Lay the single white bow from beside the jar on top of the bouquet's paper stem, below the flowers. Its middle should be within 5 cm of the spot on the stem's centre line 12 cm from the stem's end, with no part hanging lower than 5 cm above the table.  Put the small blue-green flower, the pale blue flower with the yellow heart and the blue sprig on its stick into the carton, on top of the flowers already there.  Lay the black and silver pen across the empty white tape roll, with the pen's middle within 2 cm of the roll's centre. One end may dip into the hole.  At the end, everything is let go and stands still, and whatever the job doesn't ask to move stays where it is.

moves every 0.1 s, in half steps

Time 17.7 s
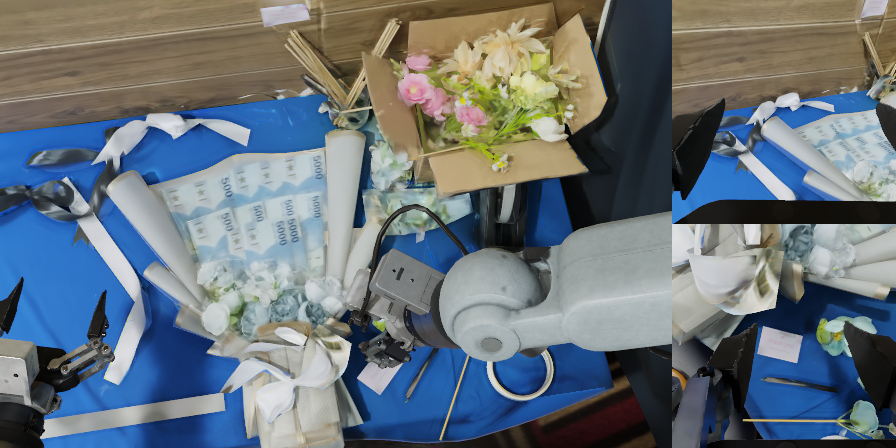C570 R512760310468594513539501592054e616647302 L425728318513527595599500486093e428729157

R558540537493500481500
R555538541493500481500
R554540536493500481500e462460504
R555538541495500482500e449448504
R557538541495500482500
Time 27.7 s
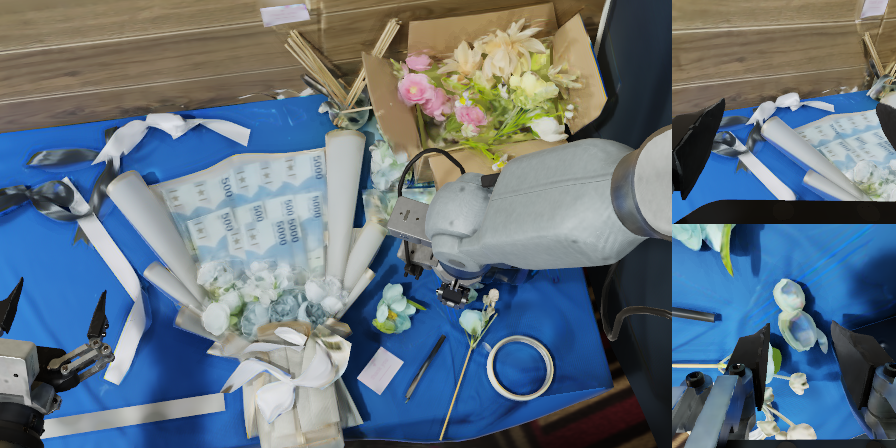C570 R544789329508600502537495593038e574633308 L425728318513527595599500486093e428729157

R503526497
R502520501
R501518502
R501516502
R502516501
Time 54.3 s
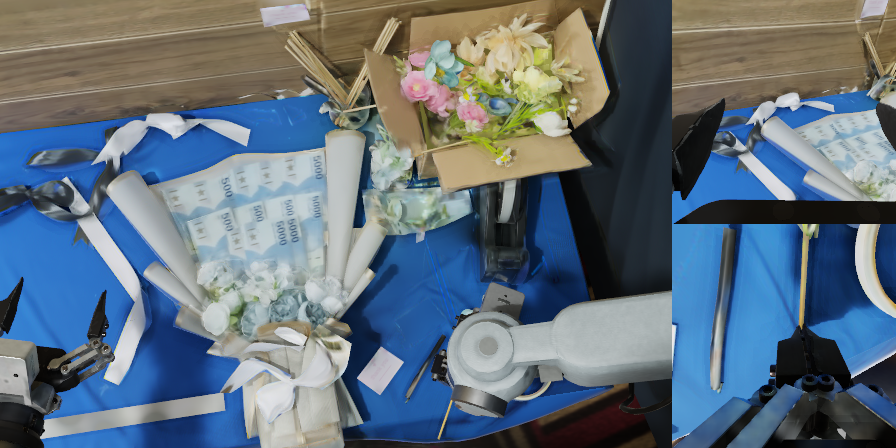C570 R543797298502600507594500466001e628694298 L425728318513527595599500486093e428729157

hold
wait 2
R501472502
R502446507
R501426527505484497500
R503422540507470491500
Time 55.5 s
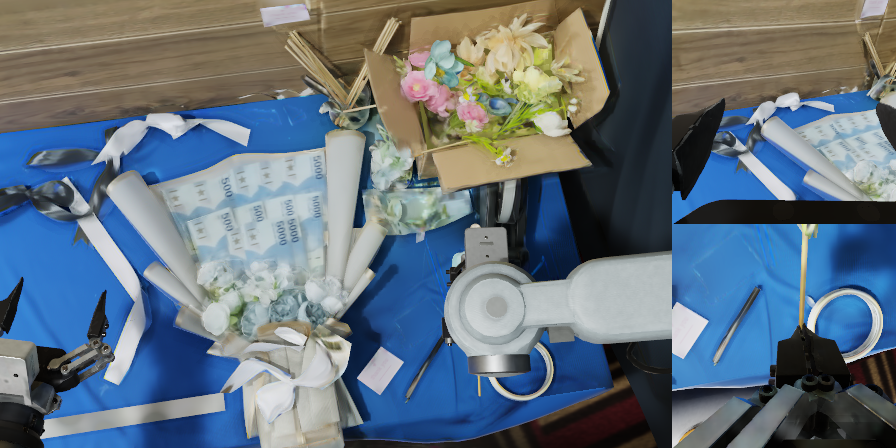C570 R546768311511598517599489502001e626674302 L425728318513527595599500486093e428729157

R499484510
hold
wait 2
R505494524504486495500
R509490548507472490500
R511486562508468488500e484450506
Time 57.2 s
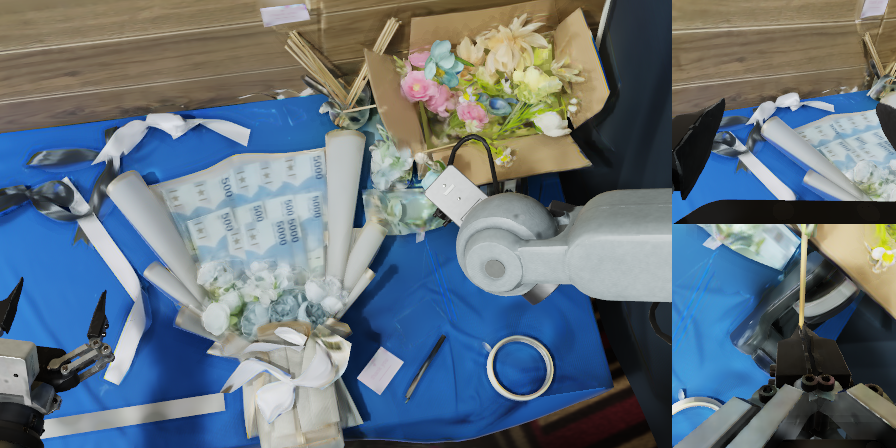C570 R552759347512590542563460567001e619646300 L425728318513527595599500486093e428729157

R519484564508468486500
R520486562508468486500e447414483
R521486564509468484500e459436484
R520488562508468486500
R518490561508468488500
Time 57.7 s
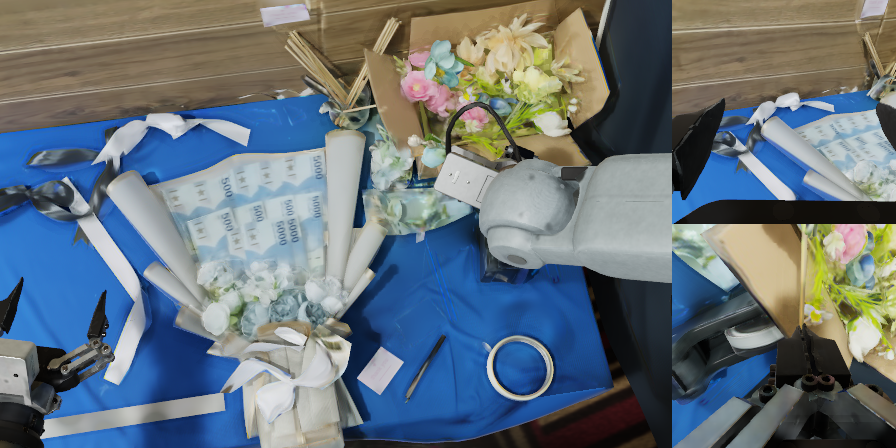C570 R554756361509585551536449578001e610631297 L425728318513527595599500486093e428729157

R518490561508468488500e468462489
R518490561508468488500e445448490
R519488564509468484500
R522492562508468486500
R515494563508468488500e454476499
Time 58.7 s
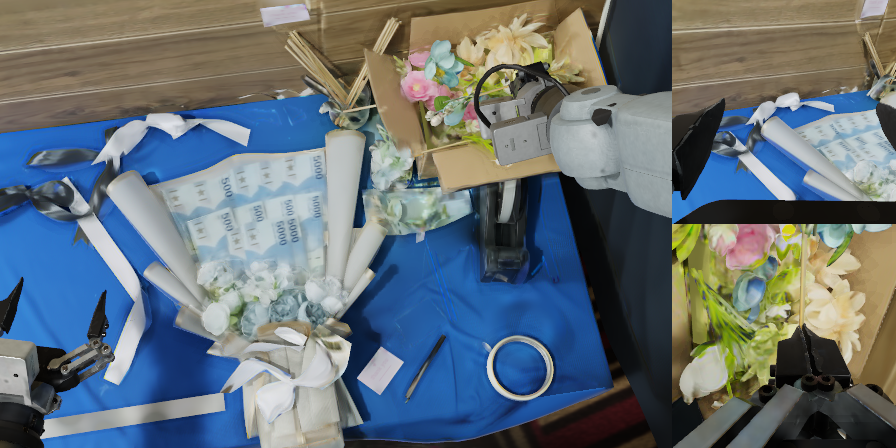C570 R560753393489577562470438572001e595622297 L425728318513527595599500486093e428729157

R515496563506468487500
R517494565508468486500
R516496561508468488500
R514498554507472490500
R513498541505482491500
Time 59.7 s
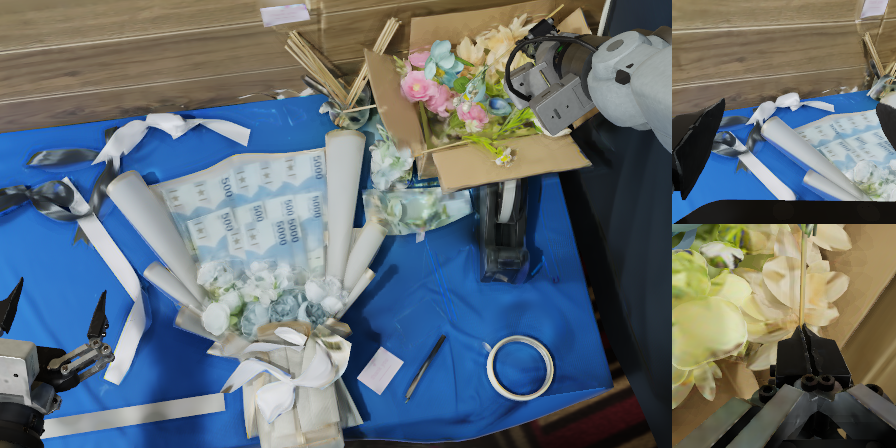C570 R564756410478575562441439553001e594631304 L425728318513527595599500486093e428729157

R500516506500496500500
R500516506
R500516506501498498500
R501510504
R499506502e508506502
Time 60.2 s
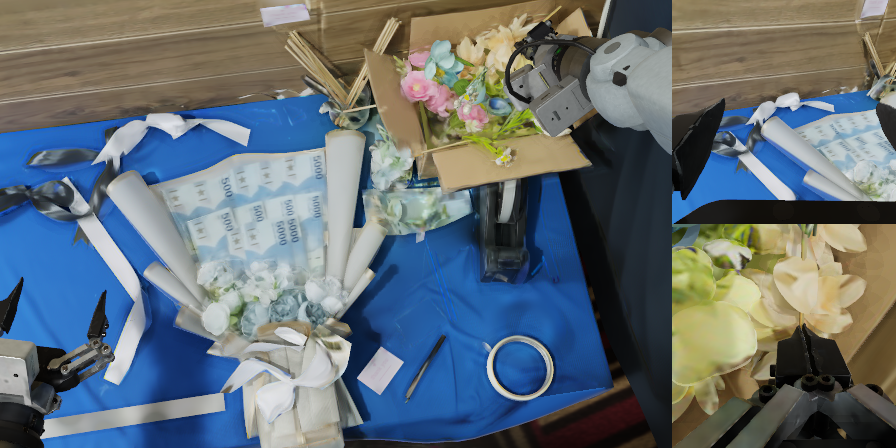C570 R564759411478575562439440552001e593633305 L425728318513527595599500486093e428729157

Re508504500
hold
hold
hold
R500502500500500500518
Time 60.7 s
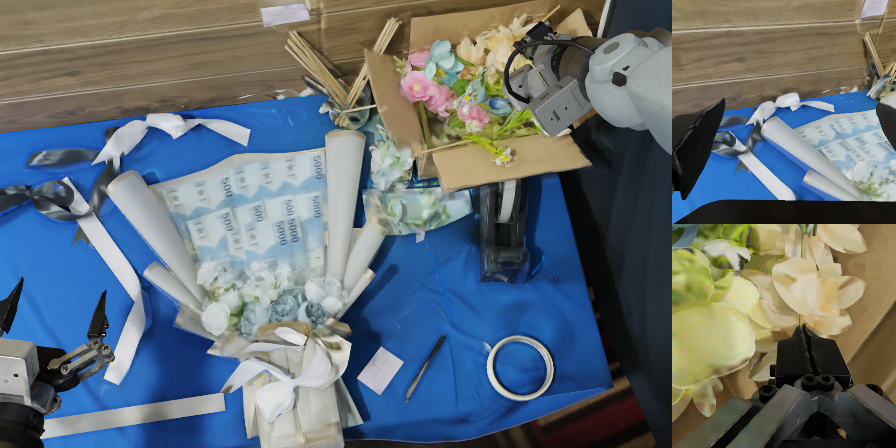C570 R564759411478575562439440552002e594634305 L425728318513527595599500486093e428729157

R500500500500500500518
R500500500500500500514
R502502499500500500506
hold
hold
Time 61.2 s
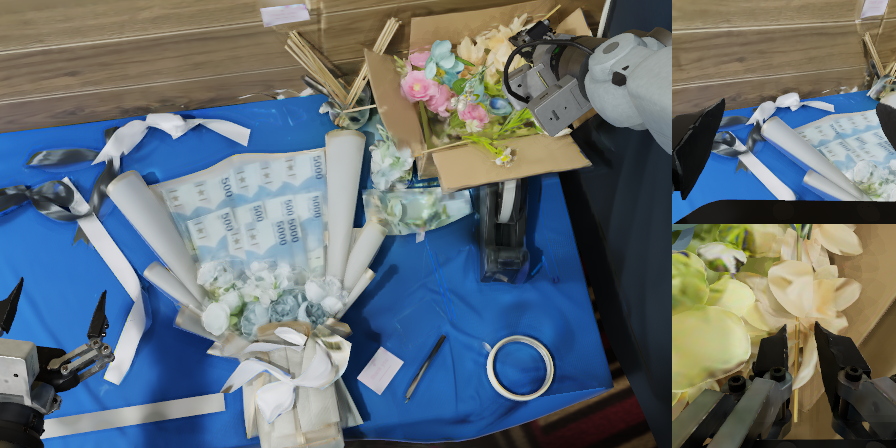C570 R564759411477575562439439551017e595633304 L425728318513527595599500486093e428729157

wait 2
R509474477
R517448455
R500436448
R482442447
R474448445
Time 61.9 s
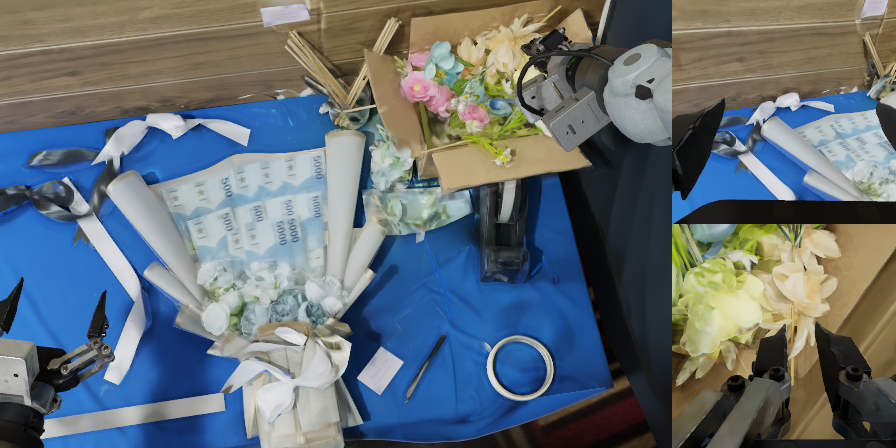C570 R565748401478575562439440552017e598623296 L425728318513527595599500486093e428729157

R476448445e521456450
R482468468e517476470
R487486488
R494494498
R496494501
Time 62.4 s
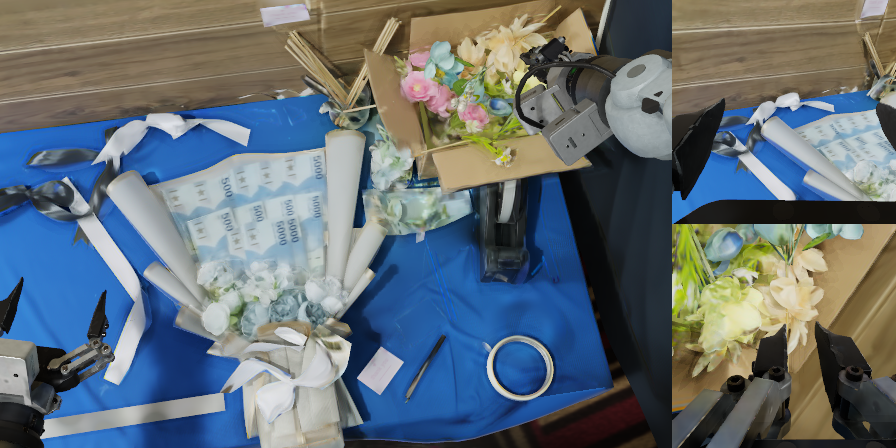C570 R563743395478576562439440552017e600618291 L425728318513527595599500486093e428729157

R493494502
R494494500
R496494501
R498496501
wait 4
R468514472492496500500e489496501
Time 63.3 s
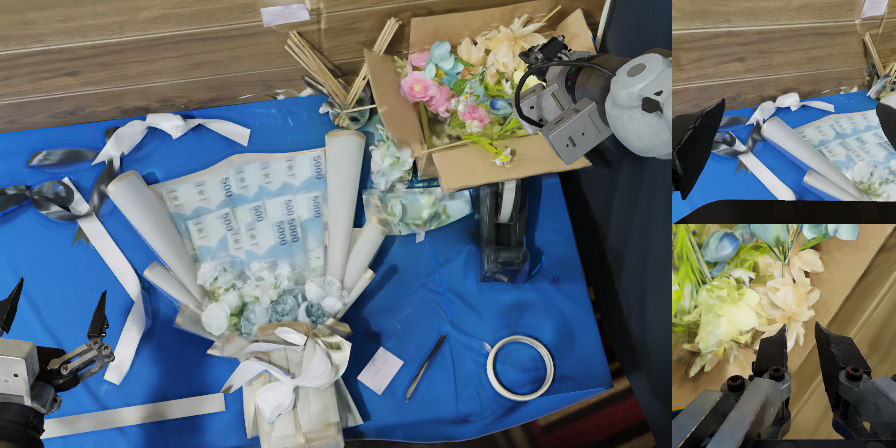C570 R563742395477575562439440552017e600618291 L425728318513527595599500486093e428729157

R397548389473490494500e458484501
R329586270448480485500e419470500
R376562323463482490500e440478499
R405566273456478481500e431480495
R435578184440476464500e407476490
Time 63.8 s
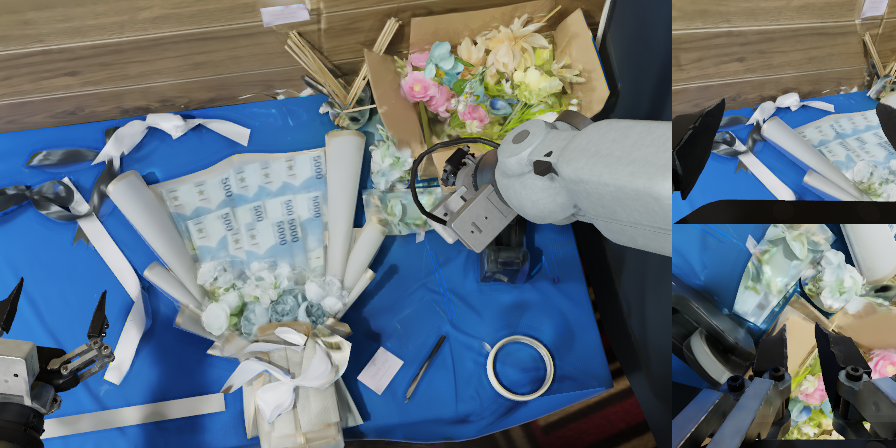C570 R535759345484595525426472561017e585613290 L425728318513527595599500486093e428729157

R448554260457476475500e431484493
R502532303466482474500e448490491
R519518339472488475500e455492491
R509512395483488487500e471496494
R504502478
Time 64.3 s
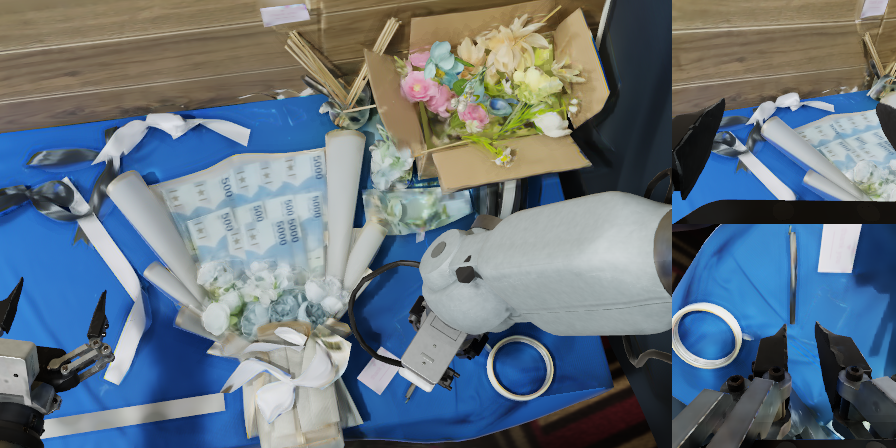C570 R533766304500600499416500554017e572611289 L425728318513527595599500486093e428729157

R502500501
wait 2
R501532498
R499562496
R501570488e512568568
R500568492e528578570
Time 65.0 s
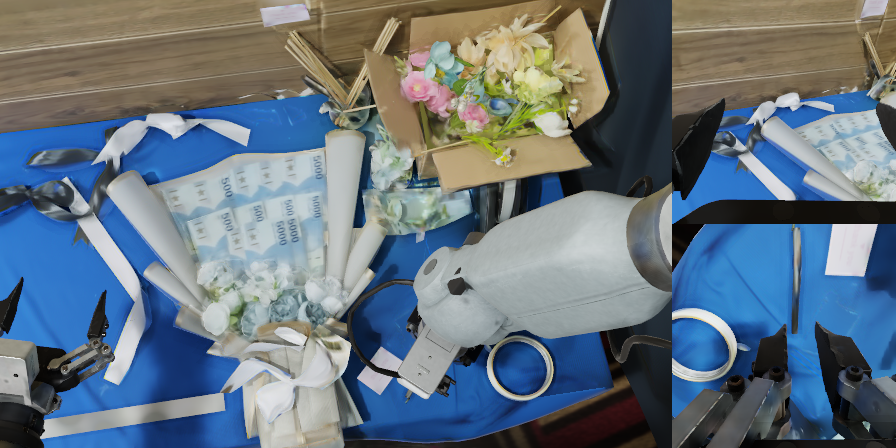C570 R533776304501600501416500554017e571619297 L425728318513527595599500486093e428729157

R492570491
R494566492
R499540498e525556536
R502534499e542556535
R496534499
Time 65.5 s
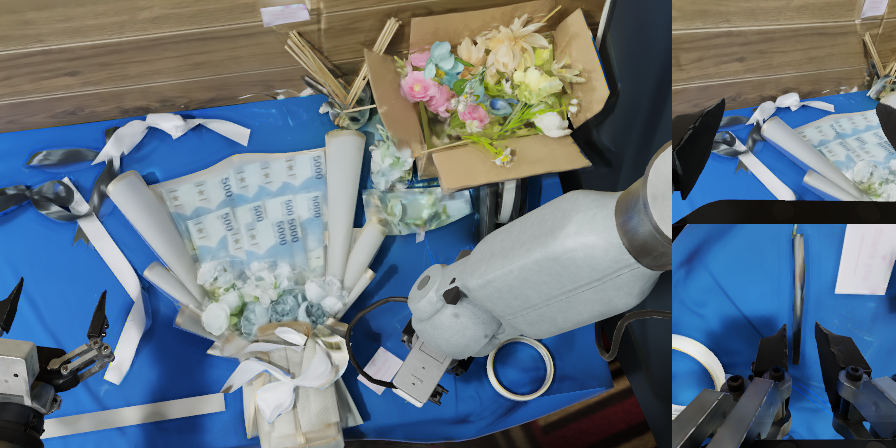C570 R532789303500600500416500554017e576633308 L425728318513527595599500486093e428729157

R499534496
R500528500e527544522
R502524501e534546520
R497520497
R498516499
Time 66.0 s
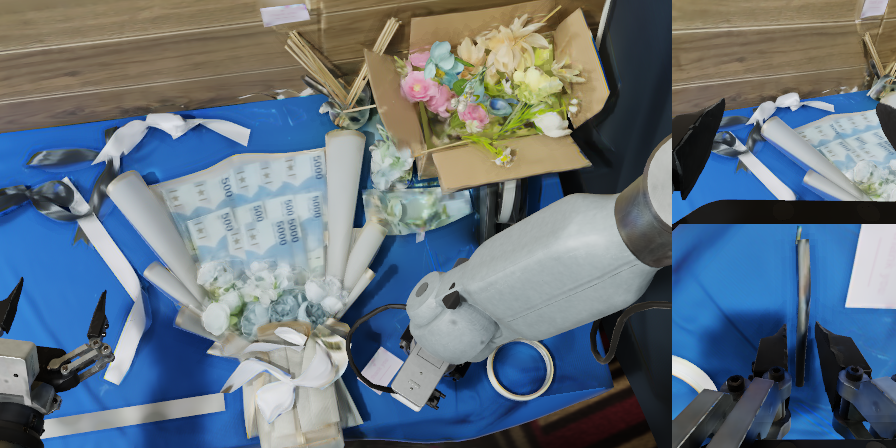C570 R532794303500600500416500554017e580642312 L425728318513527595599500486093e428729157

R499516502
R499516502e520530510
R502516501e522532510
R499510498
hold
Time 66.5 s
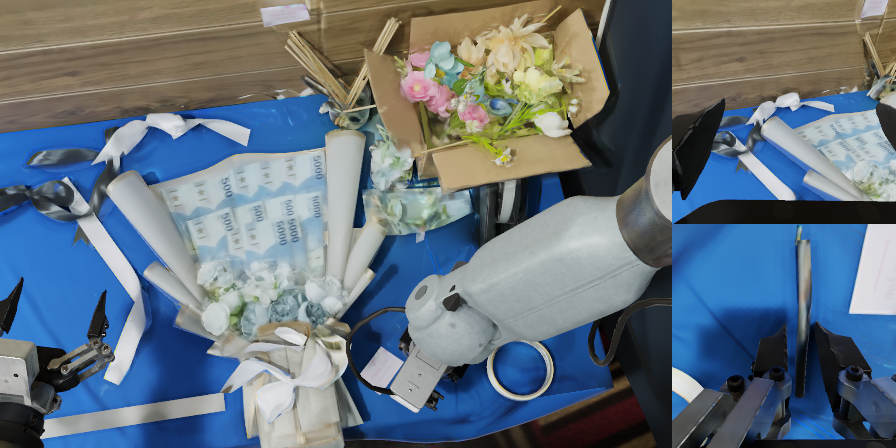C570 R532797303500600500416500554017e582646314 L425728318513527595599500486093e428729157

hold
hold
hold
R500504500500500500482
R500506500500500500482
R502504499500500500489
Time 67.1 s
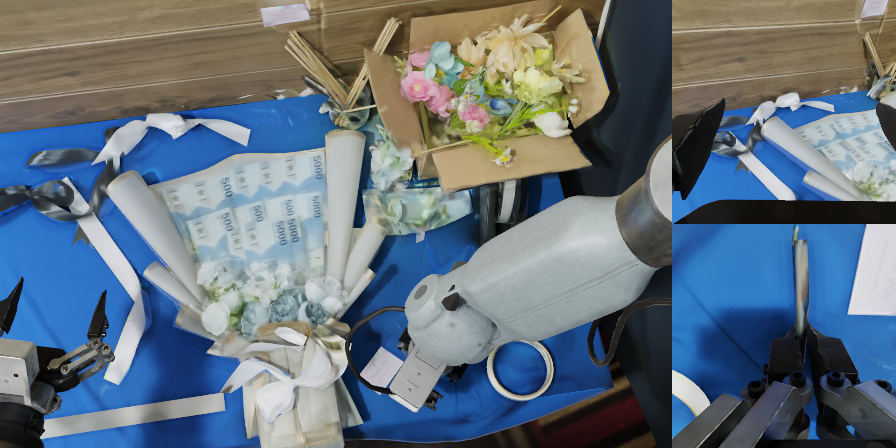C570 R532797303500600500416500554007e583646313 L425728318513527595599500486093e428729157

R502502501500500500494
R504476499500500500494
R508448500500500500494
R542432499e560442463
R569430499e583436449
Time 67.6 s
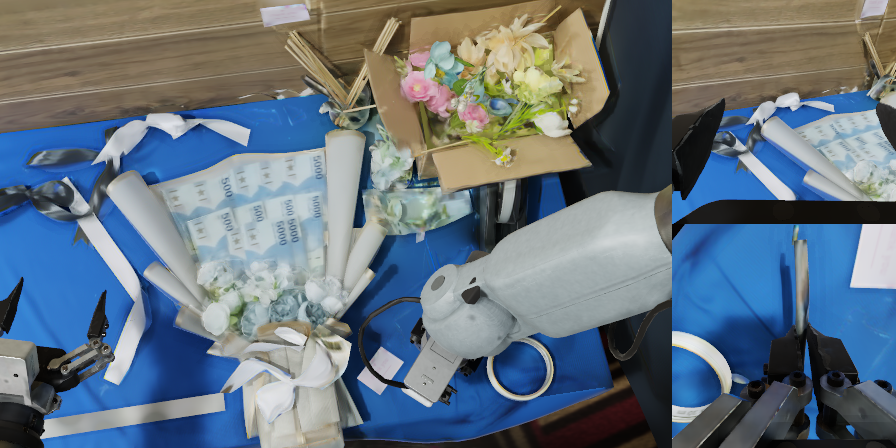C570 R538788304500600500416500554007e589639309 L425728318513527595599500486093e428729157

R587434494
R587432494
R554460495
R516486496
R499498496
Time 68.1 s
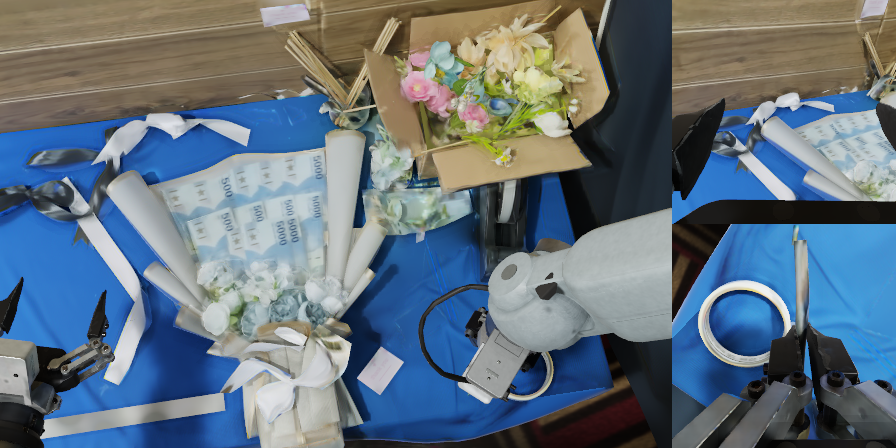C570 R551778303500600500416500554007e604629298 L425728318513527595599500486093e428729157

hold
hold
R525512499
R552526498498498499494
R562532495
R543524496
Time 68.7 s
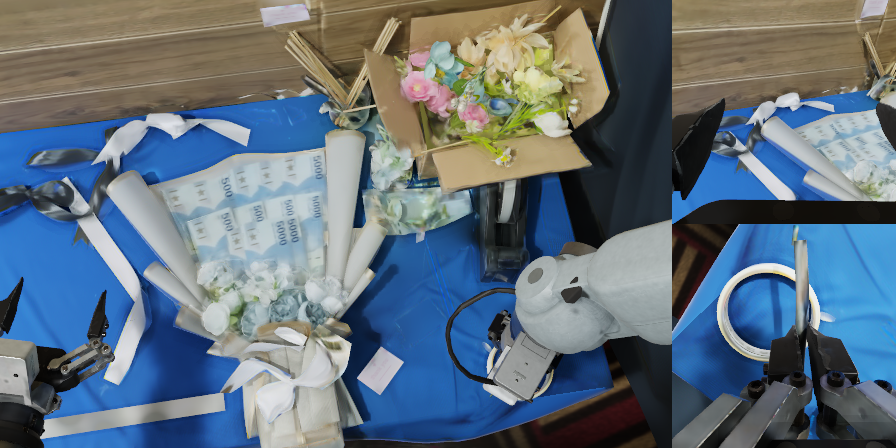C570 R559782303500600499415501553007e607630298 L425728318513527595599500486093e428729157

R526528495
R517532499
R517532499
R514526502
R510522501
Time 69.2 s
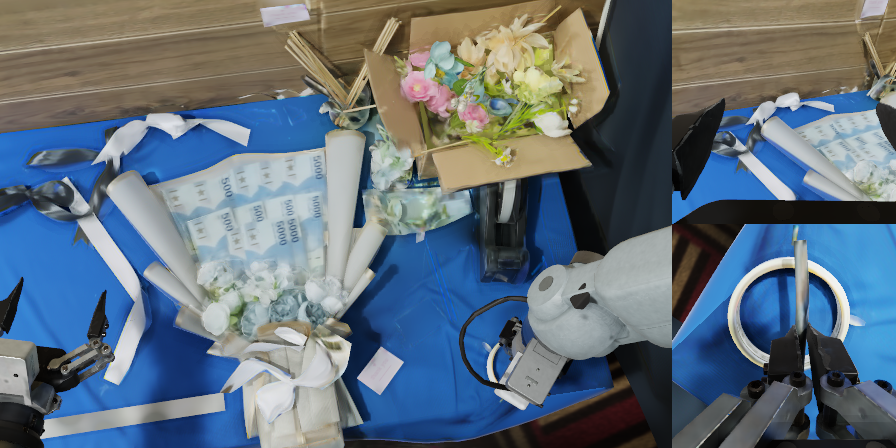C570 R563789302500600499415501553007e608634300 L425728318513527595599500486093e428729157

R510518501
R508516500
R508514502
R508514502
R508514502
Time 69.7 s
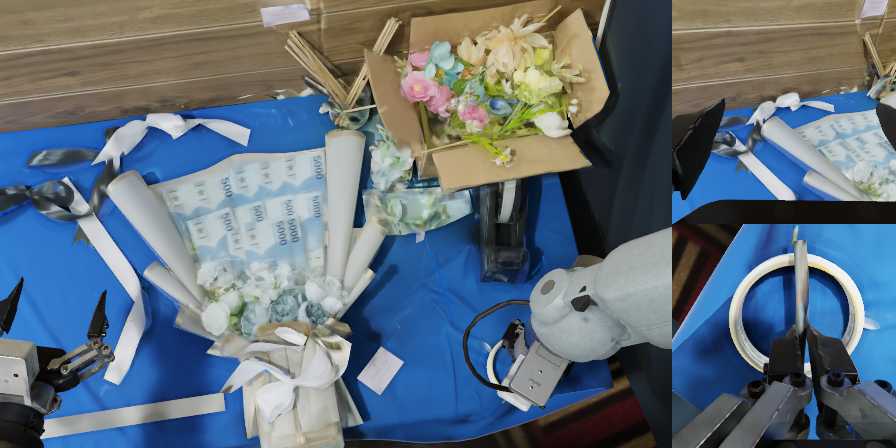C570 R565792302500600499415501553007e608637302 L425728318513527595599500486093e428729157

R506508502
R504504501
hold
hold
R501502502500500500540
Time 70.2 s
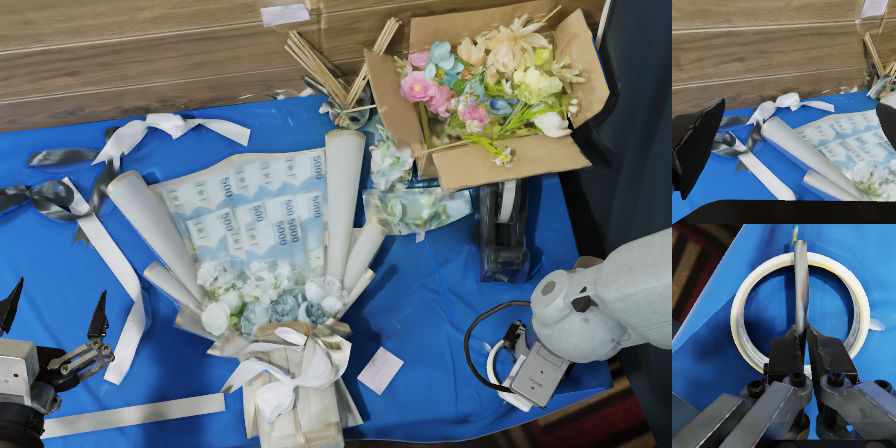C570 R565793302500600499415501553009e608638302 L425728318513527595599500486093e428729157

R501502502500500500540
R502500501500500500533
R501500498500500500515
hold
hold
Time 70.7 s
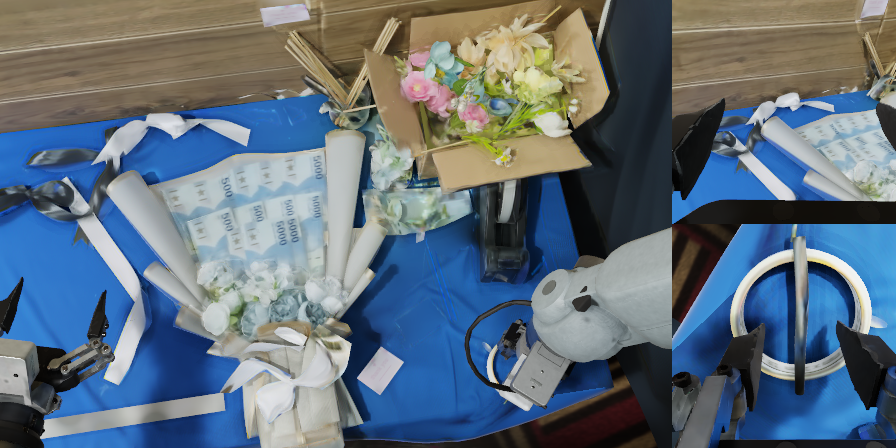C570 R565793302500600499415501553045e608638302 L425728318513527595599500486093e428729157

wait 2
R499462498
R497424497
R490406493
R486408484
R483410479
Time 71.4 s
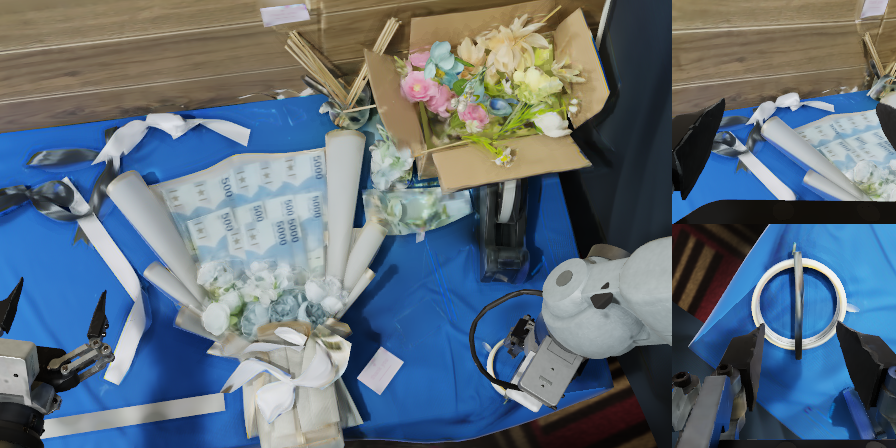C570 R564775299501600498416502554045e612625290 L425728318513527595599500486093e428729157

R481410478
R487446488
R494482498
hold
hold
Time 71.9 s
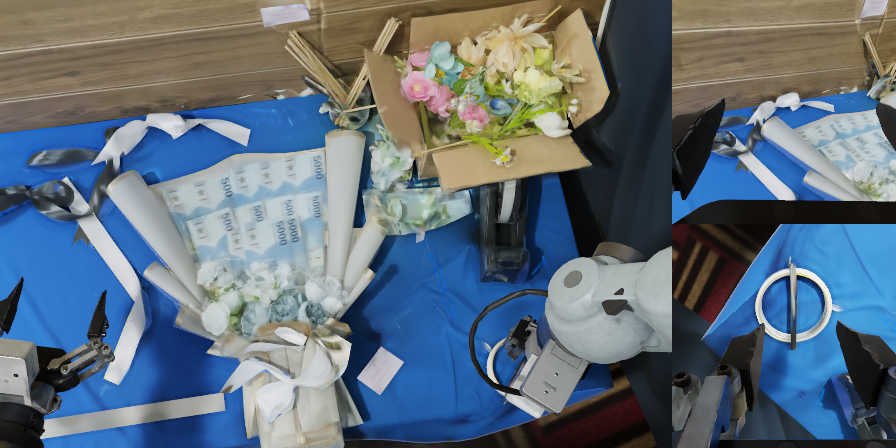C570 R562766297500600499415501553045e615618282 L425728318513527595599500486093e428729157

hold
hold
hold
hold
hold
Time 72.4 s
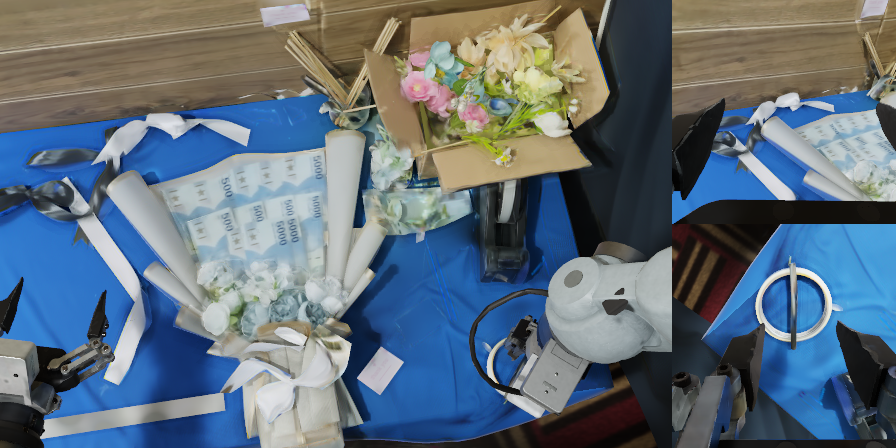C570 R562766297500600499415501553045e615618282 L425728318513527595599500486093e428729157

hold
hold
hold
hold
hold
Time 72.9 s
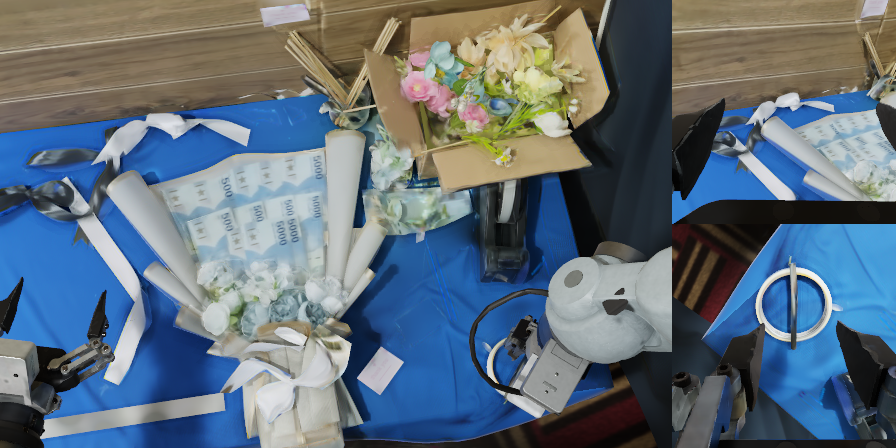C570 R562766297500600499415501553045e615618282 L425728318513527595599500486093e428729157

done
